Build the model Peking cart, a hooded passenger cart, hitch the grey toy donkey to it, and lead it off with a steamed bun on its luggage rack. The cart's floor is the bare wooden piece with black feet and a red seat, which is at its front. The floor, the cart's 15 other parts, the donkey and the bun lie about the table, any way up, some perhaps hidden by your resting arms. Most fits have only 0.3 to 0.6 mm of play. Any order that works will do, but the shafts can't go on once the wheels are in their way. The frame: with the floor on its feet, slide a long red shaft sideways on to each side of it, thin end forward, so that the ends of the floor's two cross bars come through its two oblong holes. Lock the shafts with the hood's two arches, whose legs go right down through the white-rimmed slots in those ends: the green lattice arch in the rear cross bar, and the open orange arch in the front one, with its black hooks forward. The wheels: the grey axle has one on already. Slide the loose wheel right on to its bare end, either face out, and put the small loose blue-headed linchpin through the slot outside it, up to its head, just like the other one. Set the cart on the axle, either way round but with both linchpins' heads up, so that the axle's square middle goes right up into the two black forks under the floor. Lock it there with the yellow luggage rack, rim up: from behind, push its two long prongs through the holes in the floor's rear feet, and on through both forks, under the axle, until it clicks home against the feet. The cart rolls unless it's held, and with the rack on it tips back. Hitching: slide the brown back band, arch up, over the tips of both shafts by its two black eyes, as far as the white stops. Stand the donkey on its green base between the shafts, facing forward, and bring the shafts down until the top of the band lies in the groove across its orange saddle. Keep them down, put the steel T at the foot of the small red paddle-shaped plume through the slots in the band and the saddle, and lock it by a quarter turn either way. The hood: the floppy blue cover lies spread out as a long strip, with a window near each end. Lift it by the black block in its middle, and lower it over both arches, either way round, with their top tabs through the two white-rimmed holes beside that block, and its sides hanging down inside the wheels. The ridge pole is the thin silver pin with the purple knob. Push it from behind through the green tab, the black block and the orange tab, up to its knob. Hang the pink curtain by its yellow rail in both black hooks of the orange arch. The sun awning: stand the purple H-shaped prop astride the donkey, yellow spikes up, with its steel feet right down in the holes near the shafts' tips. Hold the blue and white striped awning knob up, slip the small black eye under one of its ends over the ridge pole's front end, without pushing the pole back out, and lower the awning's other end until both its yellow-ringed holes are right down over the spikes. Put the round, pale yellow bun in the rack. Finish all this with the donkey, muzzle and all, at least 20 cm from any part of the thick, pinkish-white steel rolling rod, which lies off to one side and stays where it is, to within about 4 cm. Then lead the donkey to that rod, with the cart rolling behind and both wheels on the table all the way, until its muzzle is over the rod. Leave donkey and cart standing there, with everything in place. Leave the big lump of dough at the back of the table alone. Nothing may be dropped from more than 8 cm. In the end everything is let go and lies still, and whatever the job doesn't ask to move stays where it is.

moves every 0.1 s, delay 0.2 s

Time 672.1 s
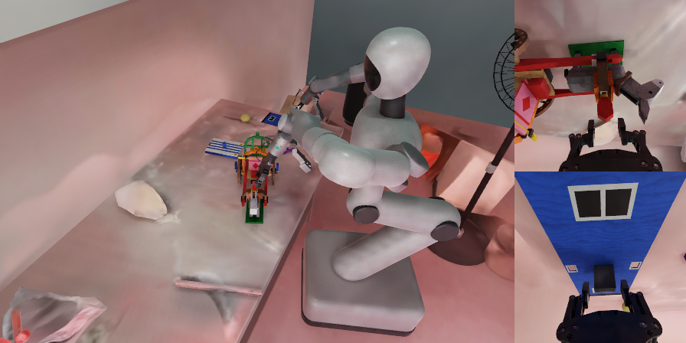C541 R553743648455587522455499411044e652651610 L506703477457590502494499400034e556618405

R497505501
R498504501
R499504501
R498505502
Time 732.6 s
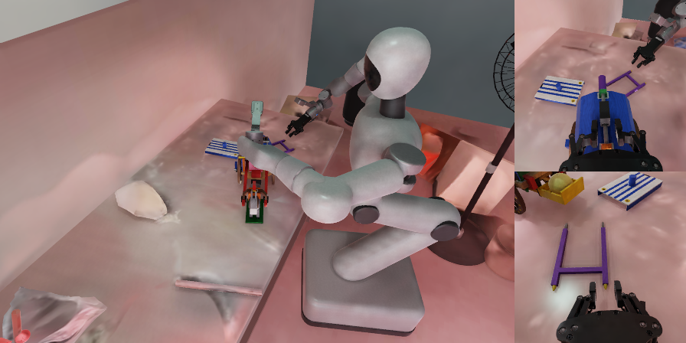C541 R547742607424550457450499587026e641644613 L506688525504551586600500495024e548645403

R503502502
R503502500e496497501
R502501500e495498501
R502503499
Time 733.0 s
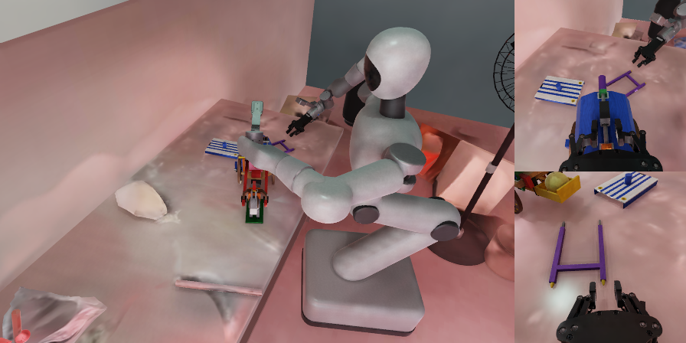C541 R548742608423549459452499588026e640644613 L506688525504551586600500495024e548645403

hold
hold
hold
hold
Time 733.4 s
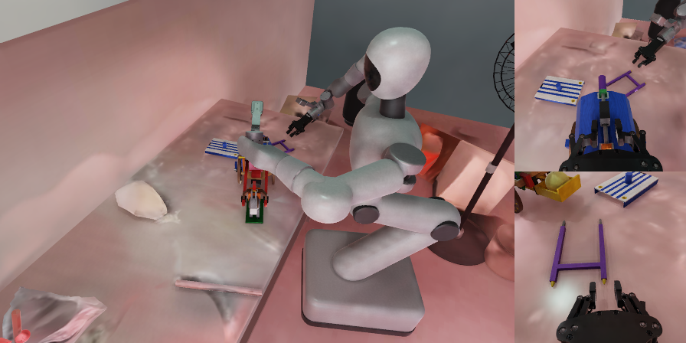C541 R549743608424550459452500588026e639644614 L506688525504551586600500495024e548645403

R493506497
R487510493
R490508492
R492506495
R491507496
R490506494
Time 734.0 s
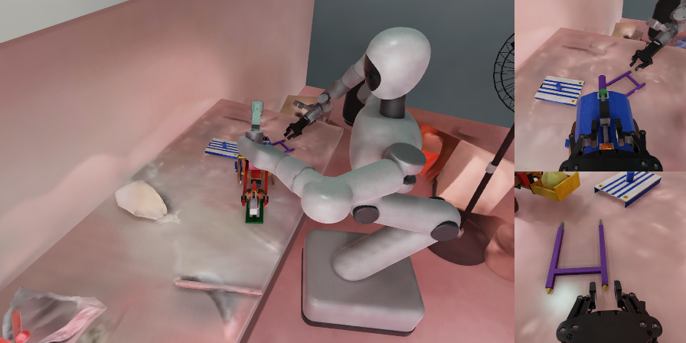C541 R545746606424550459452500588026e637647614 L506688525504551586600500495024e548645403

R492505495
R495503498
R496502498
R495502498
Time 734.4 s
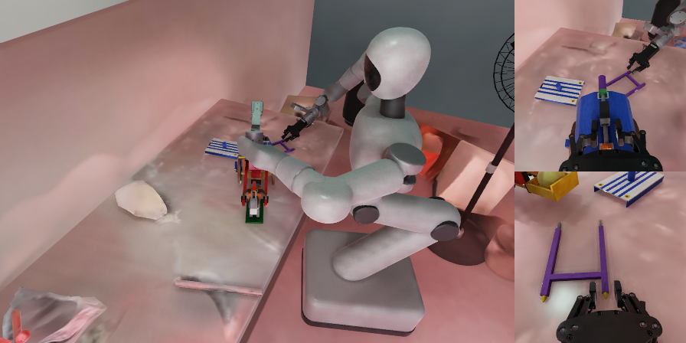C541 R542748604424550459452500588026e635649615 L506688525504551586600500495024e548645403

R496502498
R496502498
R495503498
R496502498
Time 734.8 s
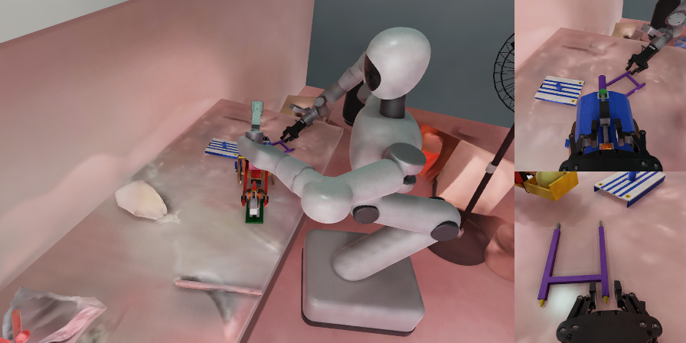C541 R540749603424550459452500588026e634650615 L506688525504551586600500495024e548645403

R498501499
hold
R500500500500500500475
R500500500500500500475
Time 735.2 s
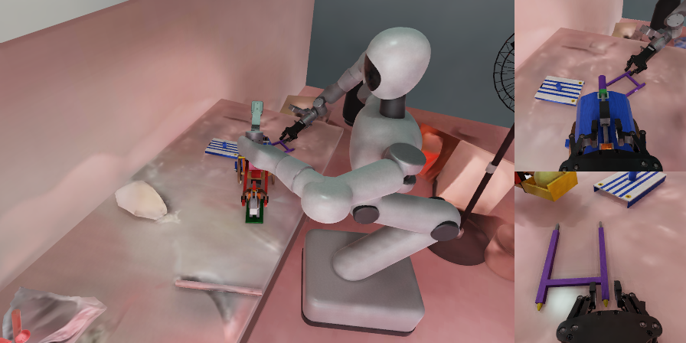C541 R539749603424549459452500588025e633650615 L506688525504551586600500495024e548645403

R500500500500500500485
R500500500500500500491
R500500500500500500491
R500500500500500500491
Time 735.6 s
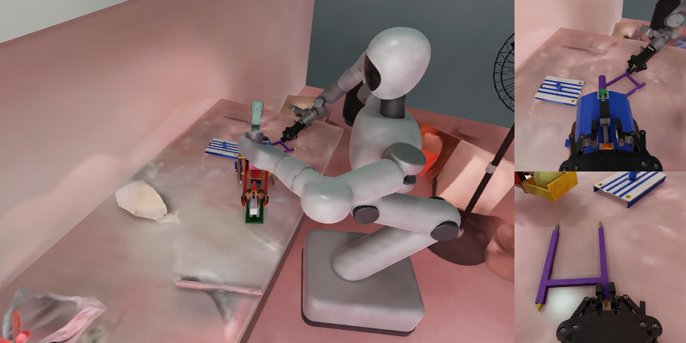C541 R539749603424549459452500588009e635649615 L506688525504551586600500495024e548647402

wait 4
R501488508502500500491 L491503490504499499500
R502475516505500501491 L482505479508498497500
R502466521506500503491 L476510471510496496500
R501477512503500502491 L485507482506497497500
R493481509505499504491 L486509481505498498500
R486478508508497507491 L485510477506498499500
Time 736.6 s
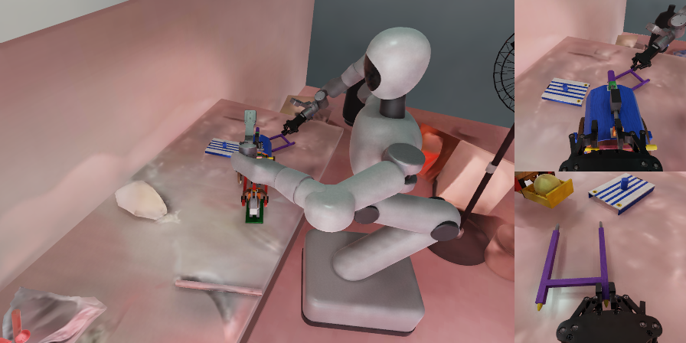C541 R541740609423551462453493588009e639645614 L499690516503541591600497498024e550651399

R482473512509497509491 L479516469506496498500
R477475504507497511491 L482517469505496499500e508521489
R472476498506497512491 L483517469505496500500e509521489
R469478492506497512491 L485516469505496500500
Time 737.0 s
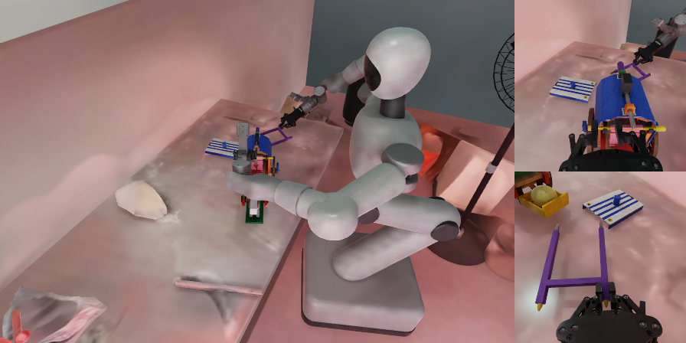C541 R534731612419546464451478584010e640644614 L492694506500534594600496501024e552656395

R481486495503498507491 L490511481502497500500
R482486492502497507491 L492510481502497501500
R476481491504497510491 L491512475503498502500
R470476488505496512491 L488518466502496501500
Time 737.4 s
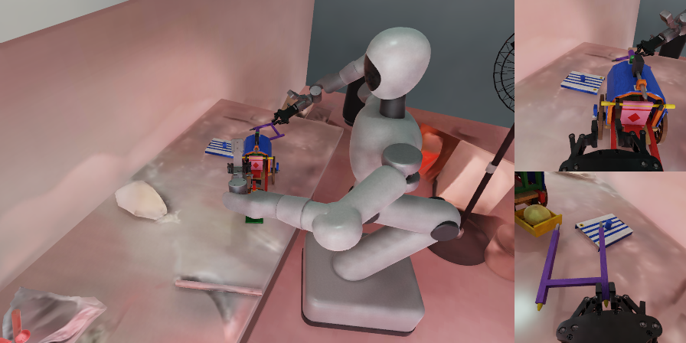C541 R525725610415538464451467581010e638646614 L488698497497528596600497504024e555661392

R482484492503498507491 L492512479501497501500
R483484490503497507491 L495511479501498501500
R479480485504496509491 L495513473502498502500
R474475482505495512491 L492517465501496502500e510515492
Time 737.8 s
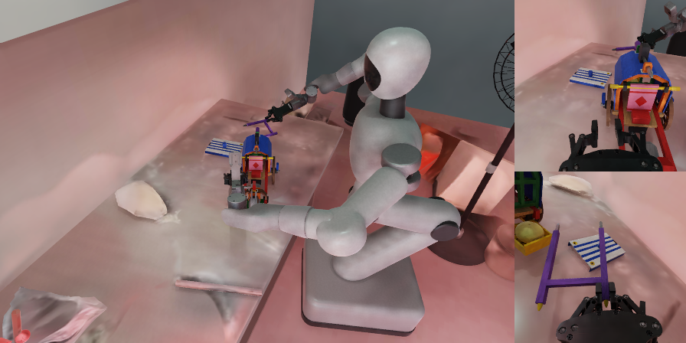C541 R517718606412530462452457576010e635649615 L485703488493526596600499507024e557664390

R484484489503497508491 L495511479e507511495
R485484487502496507491 L497510480501498502500
R482480483504495509491 L499513473501498504500
R478475478505494511491 L497519464500497503500
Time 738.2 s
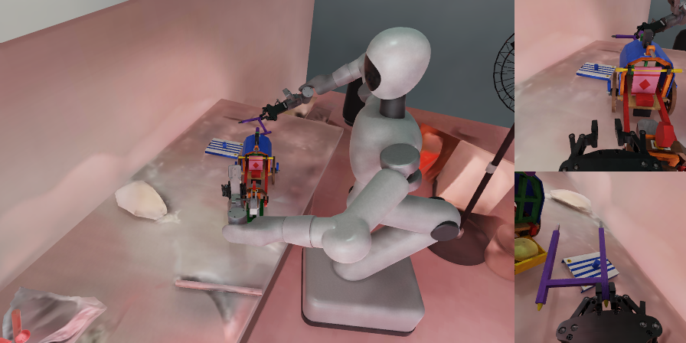C541 R509711600412521458454447571010e631651615 L483708478489524597599502511024e560668387

R480476478505494511491 L499518465499498503500
R481475477505494511491 L501517466499498503500
R482475476505494511491 L502518466499498504500
R489484486503496507491 L501512479
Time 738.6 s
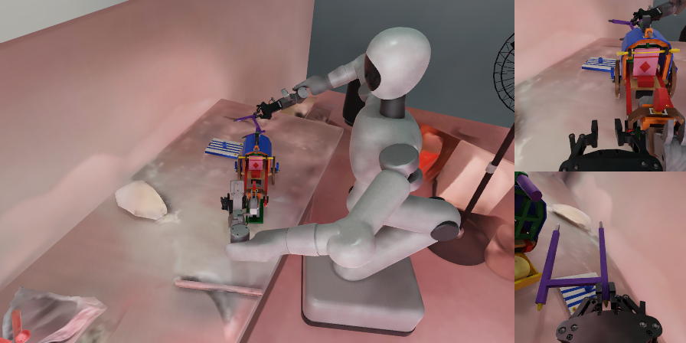C541 R501702591413511452457435563010e628654615 L483714464485524596599508513024e563670385

R490484485503496507491 L505512481499499502500
R488480480504495509491 L510515476499500503500
R486474474504494511491 L512521469498499503500
R488476474505494511491 L519522479499501500500
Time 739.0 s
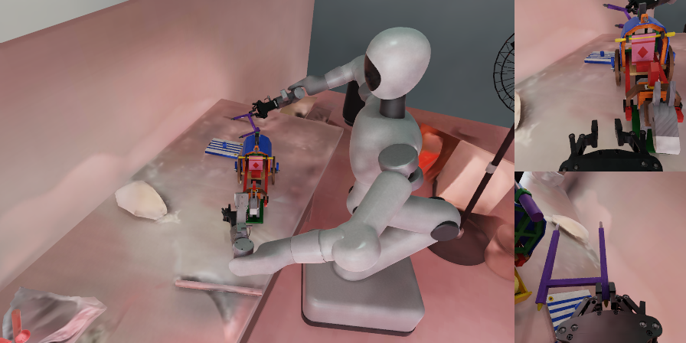C541 R496695584416504446461427556010e624656615 L485720454483524596598513514024e566671383

R489477473506494511491 L526523488500504497500
R490478473505493510491e489512498 L529524493500505497500
R492480473505493510491e490513497 L530523497500505495500
R494485473505493509491 L532522502500505493500
